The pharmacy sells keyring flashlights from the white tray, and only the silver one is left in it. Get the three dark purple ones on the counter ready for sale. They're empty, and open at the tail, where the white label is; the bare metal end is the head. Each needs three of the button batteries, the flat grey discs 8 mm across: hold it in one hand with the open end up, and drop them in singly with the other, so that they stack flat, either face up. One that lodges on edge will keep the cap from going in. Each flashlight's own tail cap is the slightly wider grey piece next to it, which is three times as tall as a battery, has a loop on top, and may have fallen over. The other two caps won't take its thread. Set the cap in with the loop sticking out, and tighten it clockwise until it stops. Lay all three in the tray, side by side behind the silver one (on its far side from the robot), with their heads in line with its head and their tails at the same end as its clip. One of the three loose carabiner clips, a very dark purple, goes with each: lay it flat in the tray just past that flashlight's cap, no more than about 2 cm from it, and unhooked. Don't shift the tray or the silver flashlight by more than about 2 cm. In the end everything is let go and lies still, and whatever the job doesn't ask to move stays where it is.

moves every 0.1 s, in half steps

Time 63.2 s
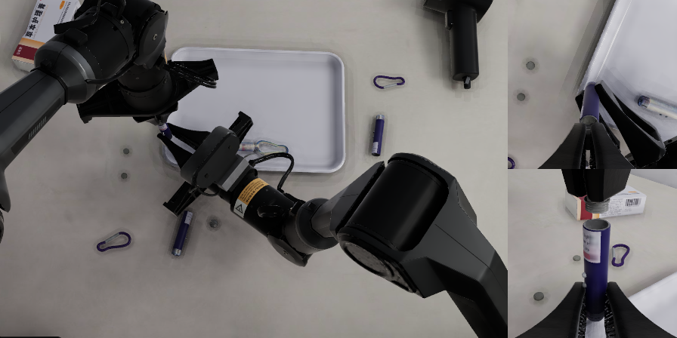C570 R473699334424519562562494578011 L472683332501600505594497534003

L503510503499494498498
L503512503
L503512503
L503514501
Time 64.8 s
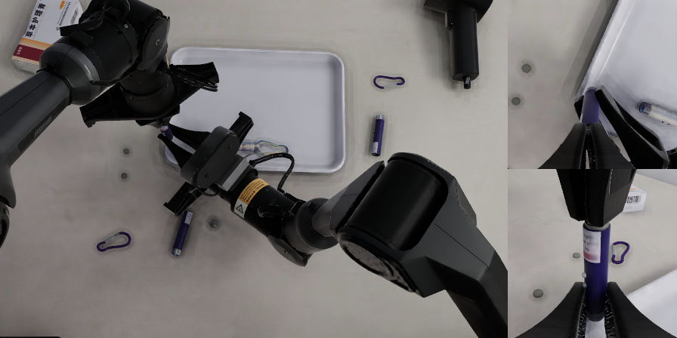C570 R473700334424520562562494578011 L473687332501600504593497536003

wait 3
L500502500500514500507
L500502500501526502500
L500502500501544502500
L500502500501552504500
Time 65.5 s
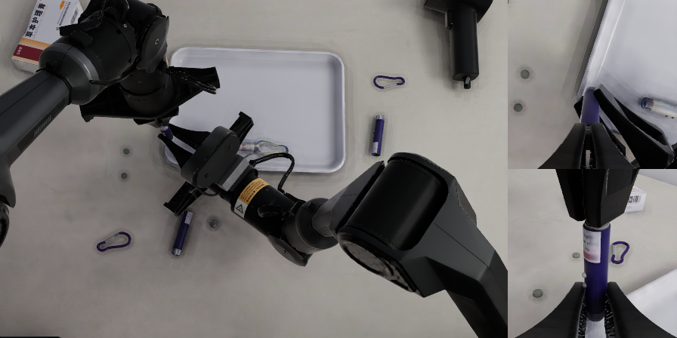C570 R473700334424520562562494578011 L473687332502600504597497523003

L499500498504574505500
L499498498504592505500
L499496498504616507500
L499496498505632509500
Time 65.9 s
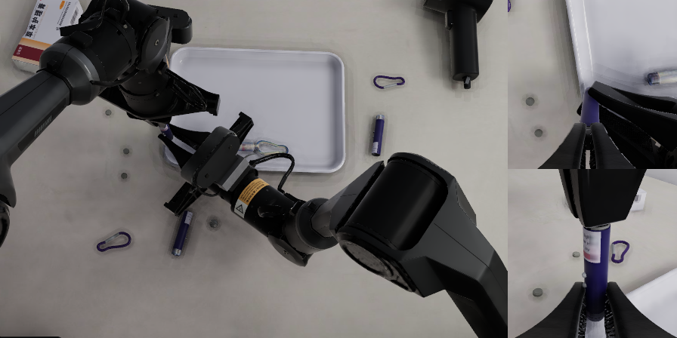C570 R473700334424520562562494578011 L472687332503600504596498473003

L499496498506640511500
L499494498506642511500
L499494496505626509500
L499494496505610509500
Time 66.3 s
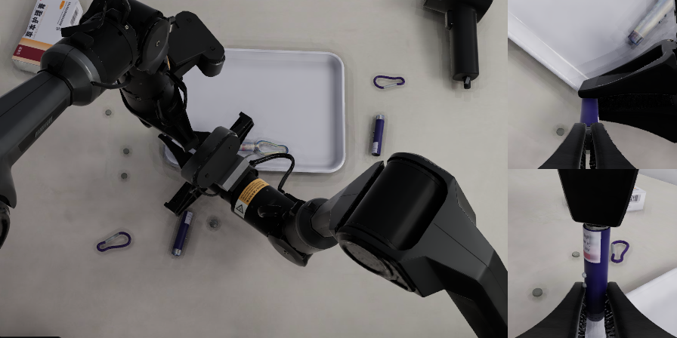C570 R473700334424520562562494578011 L473687333503600504556501417003

L497494497504572507500
L497496497504542505500
L497494497503524503507
L497494497503516503500
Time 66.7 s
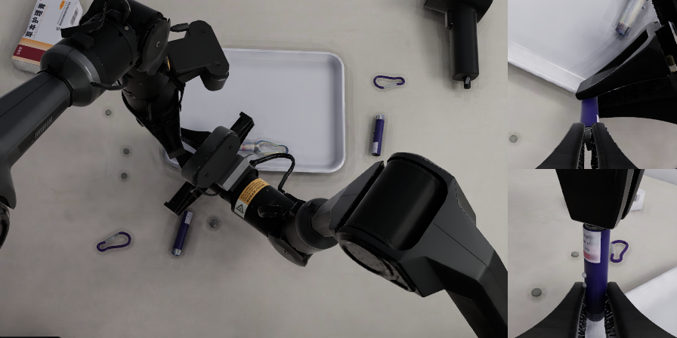C570 R473700334424520562562494578011 L473687333504600504540502408005

L497494497501514504500
L495496497501514504500
L497496497501510504500
L497496497501508502500
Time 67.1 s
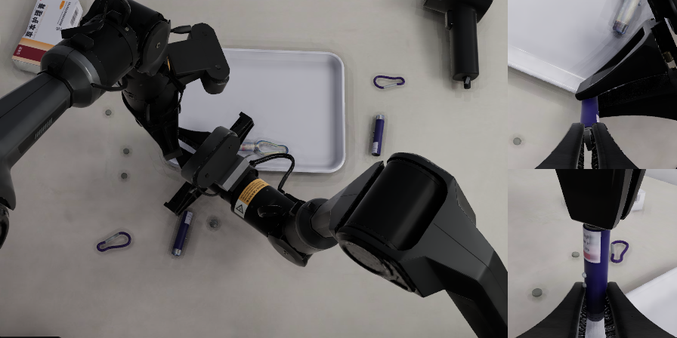C570 R473700334424520562562494578011 L473687333504600504536502407005

L497496497
L497496499
hold
hold
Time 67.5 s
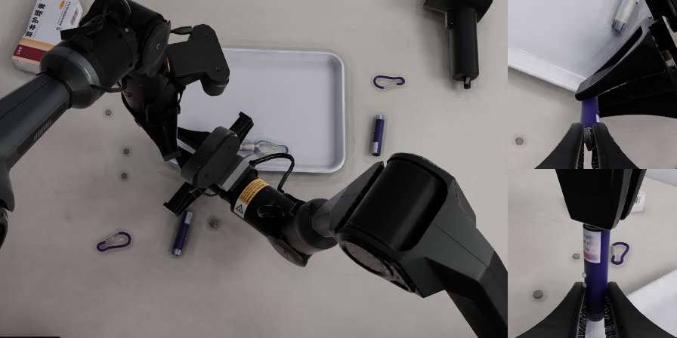C570 R473700334424520562562494578011 L473687333503600504534503406005

hold
L500496500500498500514
L500496500500498500511
L496478501500496500506
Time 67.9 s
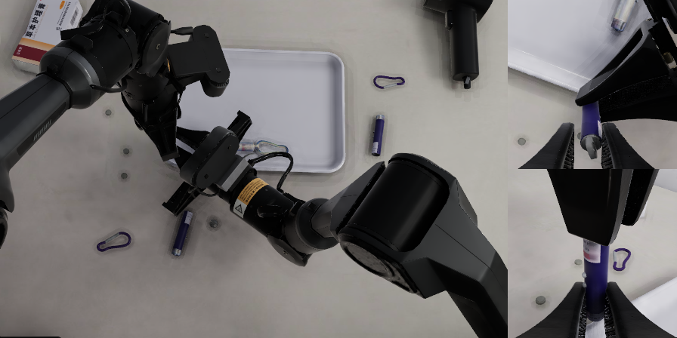C570 R472698334423518562562493578011 L472687333503600505532503405016

R505510503 L496460501
R505510503 L478478515501478496500
R504514501 L462504531502462493500
R510514505473508502490 L439546546503442489500
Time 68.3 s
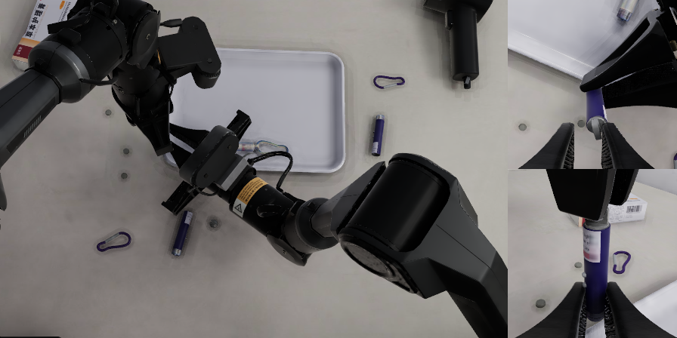C570 R472698334423517562562493578011 L470684333503600503536502407016

R513514508452516507490 L424576557504430486500
R521508512424528518490 L402598568507422487504
R524498516409538524490 L387608573508420491500
R526484521404548534490 L390604564505430496500
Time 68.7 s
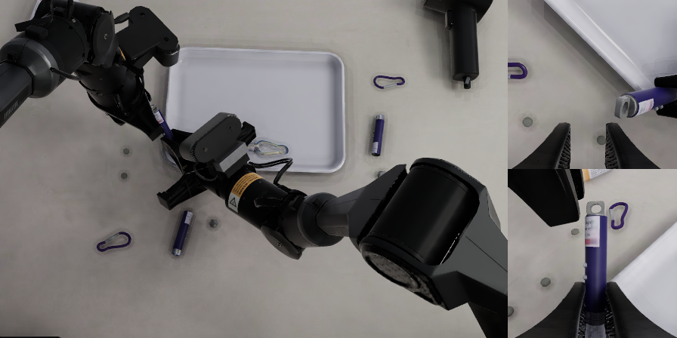C570 R474701334430539560571526565011 L458698340510599507570498429020

R527478527403556537490 L409594550504442499500
R529502520399558532490 L458564532505464496500
R531518513395560527490 L488548523505480496500
R532522509397562526490 L498536515503488497500
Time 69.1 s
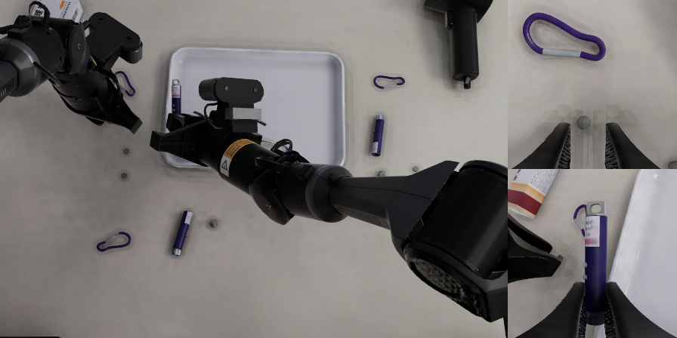C570 R477697338440557557576563516011 L450709345507599510581500441020

R532520507399564525490 L499530511501490497500
R531516505401568525490 L500520506501490497500
R530514503402568522490 L500512506501490497500
R530512501402570520490 L502508506501490497500
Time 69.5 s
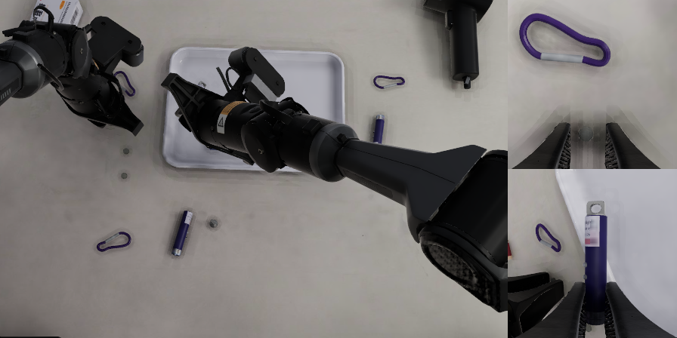C570 R480697341450575543559567455011 L449711345507599511581500442020

R529516499404570515490 L500506506501492497500
R527524494401572512490 L500506506499492498500
R528530489400572508490 L500506506499492498500
R527532485401570504490 L501504504501492497500
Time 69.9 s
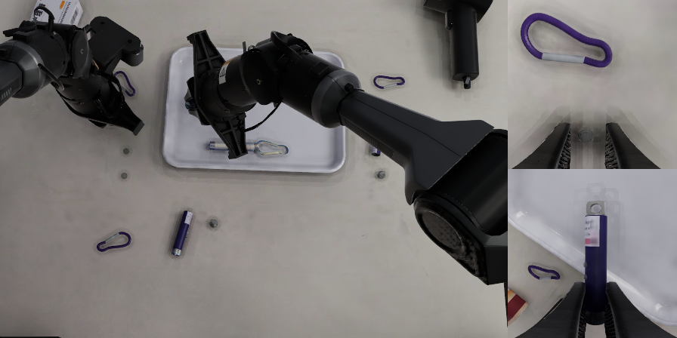C570 R483696343456587523527538411011 L449711345507599511582500443020

R524532484402568501490 L501504504
R524538482424550497490 L501504504
R525542480444534495490 L501504504
R521552479466518492490 L501504504
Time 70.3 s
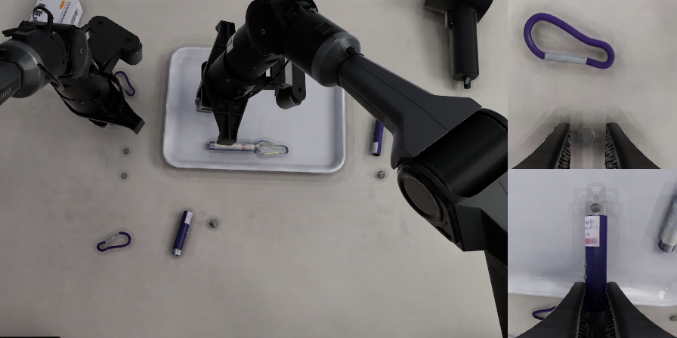C570 R486699344459591505500505400011 L450711345508599511583500444020

R514556479478508490490 L501504504
R508546479485504492490 L501502502
R509538481487502493490 L501504502
R510538478487500493490 L501504502
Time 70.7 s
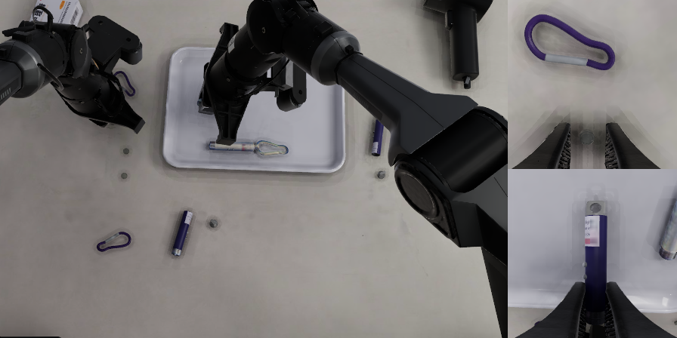C570 R487700344460591504497503400011 L450711346508599511583500445020

R509538476487500493490
R509538476487500493490
R509538476487500493490
R510536478487500493490
R509534481489500493490
R507530483490500495490
R507528483490500495490
R507528483492500494490
R507528483492500494490
R507528483492500494490
R507528483492500494490
R507528483492500494490
R507528483492500494490
R507528483492498494490
R507528483492498494490
R507528483492498494490
R507522487492498494508
R502516493491498497500
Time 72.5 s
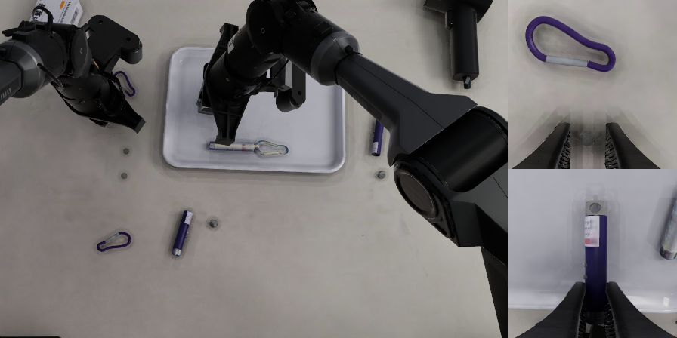C570 R486701344460591503496502400012 L450711346508599511583500445020

R499516496491498497500
R497510499492498496500
R495510497495500497508
R491510499
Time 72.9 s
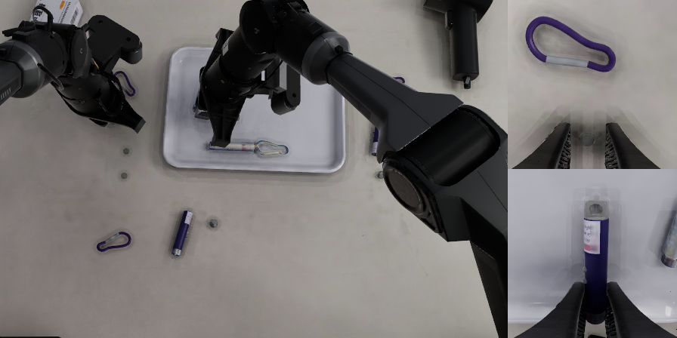C570 R485704344461592500496498400012 L450711346508599511583500445020

R489512499
R488512502
R485508505
R484502509
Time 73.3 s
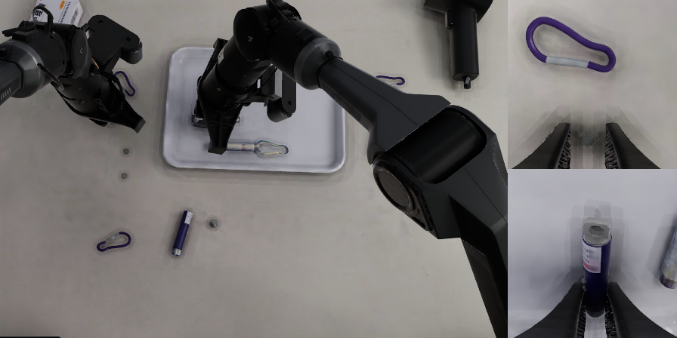C570 R484708343462592498496496400012 L450711346508599511583500445020

R484506509
R485514507
R489512506
R491510505
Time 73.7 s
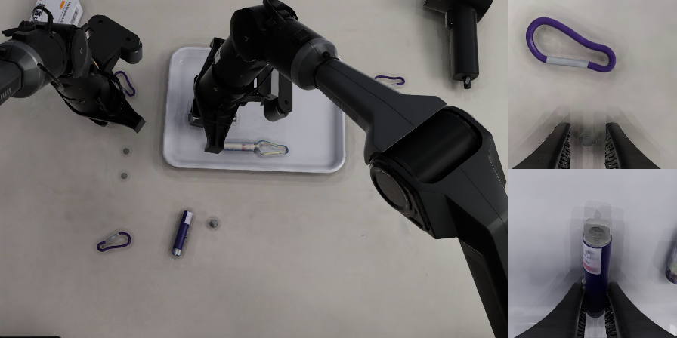C570 R483709343461592498496497400012 L450711346508599512583500445020

R493510504
R492510502
R494510502
R495510504
R495510504
R494510502
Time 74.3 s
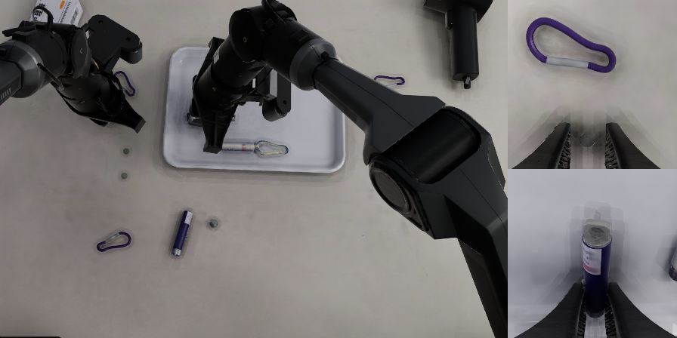C570 R482709343461592499496497400012 L450711346508599512583500445020

R496508501
R498510501
R500510500
R500508500
R500510500
R500510500
R500508500
R500510500
R500508500
R504496499499498498506
R508482498
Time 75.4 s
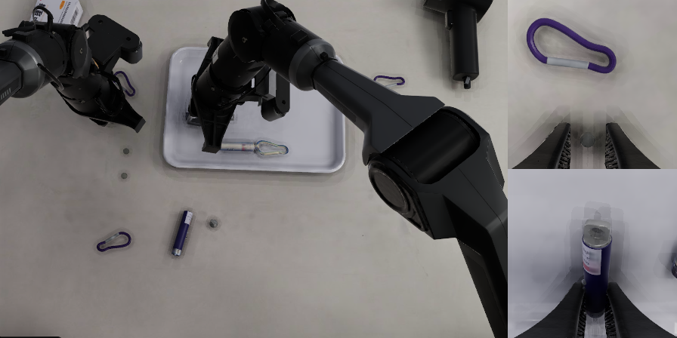C570 R482709344461592499496498400012 L450711346508599512583500445020

R524484488
R539486484
R550488478
R552490478500496500500
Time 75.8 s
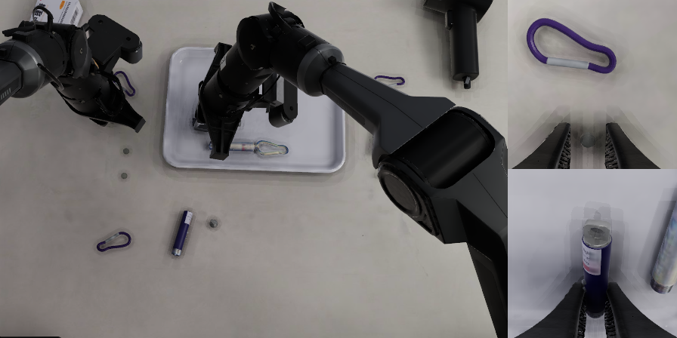C570 R485709341461592500497498400012 L450711346508599512583500445020

R540494487
R529500493
R522504497
R520508498
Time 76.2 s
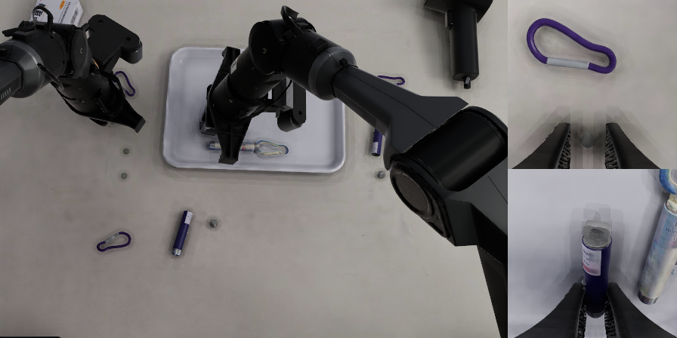C570 R487709340459591500497499400012 L450711346508599512583500445020

R520508498
R520508498
R520506498499498496514 L497502499498500501495
R520506496497498497507 L499502498498500501495
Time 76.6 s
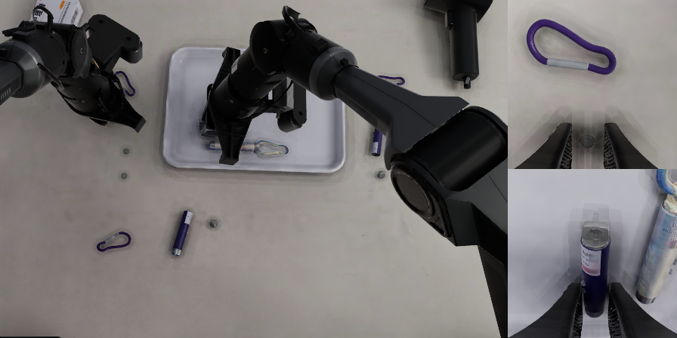C570 R487709339459591499498498400019 L450711346508599512584500445017

R520508496 L499502498498502501491
R519506500 L499502496498502501492
R519506500 L497502497498502501494
R517506501 L497502497498502501495
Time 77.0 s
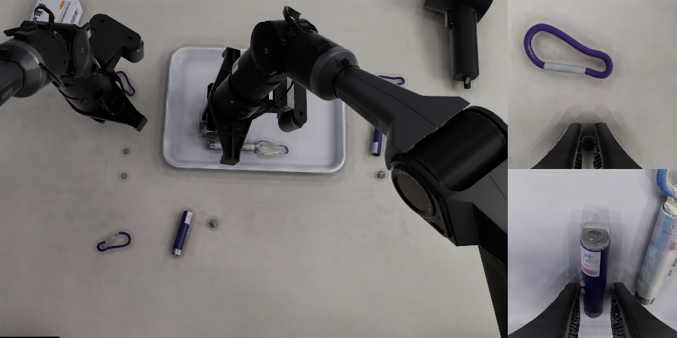C570 R487709340459591500498499400019 L450711346509599512584499445007

R517504501 L497502497498502501495
R516504503 L497502497498502501495
R516504503 L497502497498502501495
R515480502 L497502497498502501506
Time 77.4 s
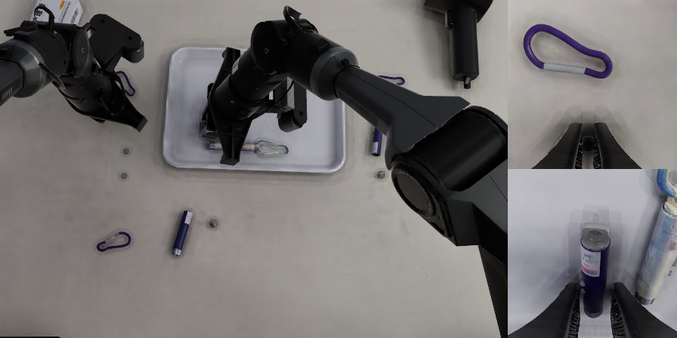C570 R487709340459591500498499400019 L450711346509599512583499445007

R516456497 L497502497
R501450470504476492500 L497484497
R485446444509452489500 L497468497
R459446408518418490507 L497452497
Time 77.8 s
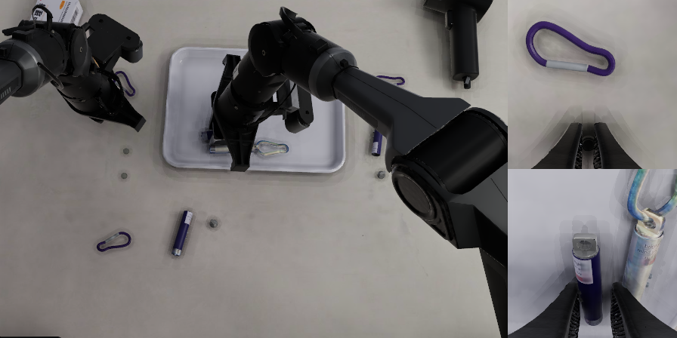C570 R490709334466594493512497401020 L450711346508599511583499445007

R436448377524390490507 L500436500
R432448362525376494508 L503440503
R436452355523370495505 L504450507
R450458361519376494506 L504464507
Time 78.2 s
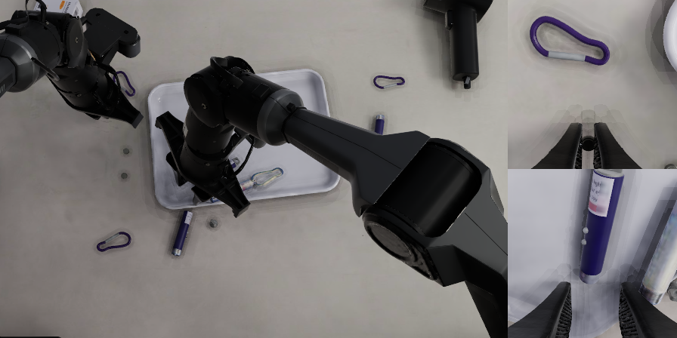C570 R481706312480597484571503429030 L450707345509599509583498445007

R459462370517382495500 L504468505
R472480404512412498500 L504468507506500500500
R478496438509440501500 L504468507
R484512469505470503500 L502474506
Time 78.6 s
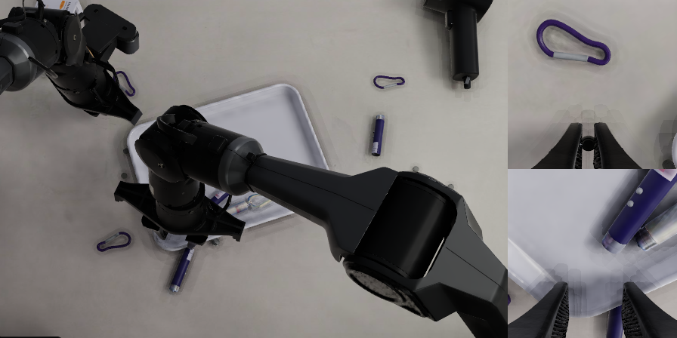C570 R478706298490598482595504469032 L450705346509599511583499445007

R489528485503484501500 L501484504
R489532485500492500500 L501492502
R491536486
R491534486
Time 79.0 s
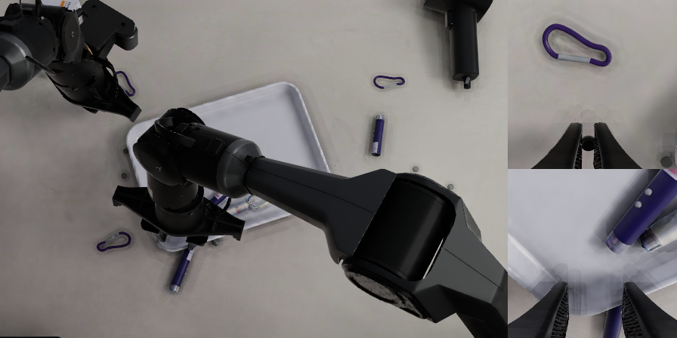C570 R478706298490598482596504472032 L450703346509599512583499445007

R491534486
R490532488
R490530488
R491528490
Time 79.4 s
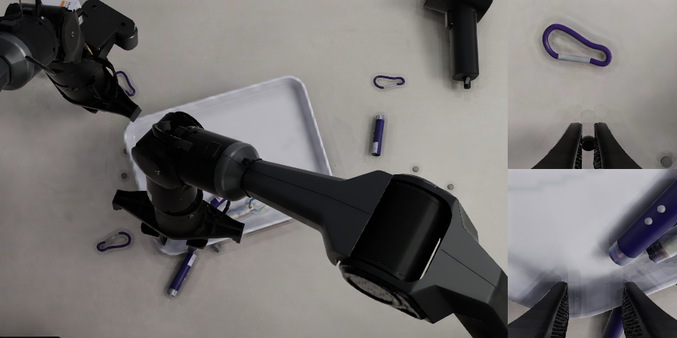C570 R478707297491598482596503473032 L450703346509599512583499445007

R491526492
R491526492
R491526492
R489526493
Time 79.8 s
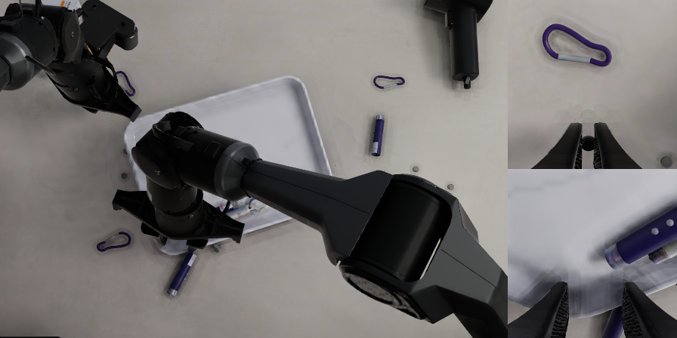C570 R478707297491598482596503473032 L450703346509599512583499445007

R489524493
R489524493
R491526492
R491526492
R491526492
R489526493
R492518494
R494512495
R496510495
R497506497
R497504497
R497502497
R499498496
R499496496
R499494496
R499492498
R499488498
R497486499
R497474499
R497462499
